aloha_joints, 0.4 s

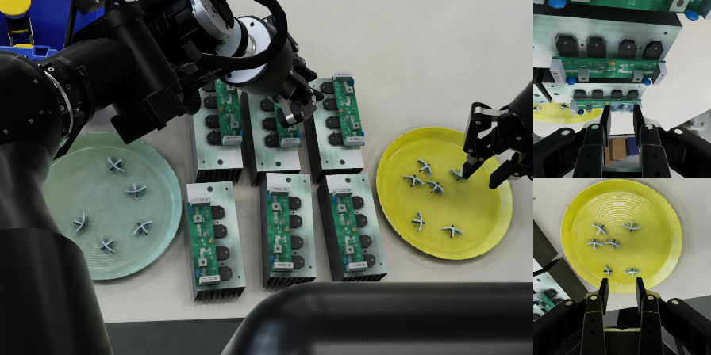R joints 90 -34 -29 76 5 37 -43, 334 -218 102, -14 18 -97, -33 -93 -12, 34. L joints -65 10 -9 -55 -53 19 32, 444 -12 101, 20 -64 -74, 98 20 8, 26. Camera -4 201 850, 39 -18 -90, -6 -98 17
[-1.131, 0.168, -0.149, -0.959, -0.925, 0.334, 0.558, 0.29, 1.573, -0.588, -0.508, 1.320, 0.091, 0.638, -0.751, 0.39]

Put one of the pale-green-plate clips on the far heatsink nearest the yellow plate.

[-1.180, -0.009, -0.116, -0.670, -0.889, 0.208, 0.690, 0.00, 1.469, -0.346, -0.596, 1.044, 0.127, 0.820, -0.775, 0.38]
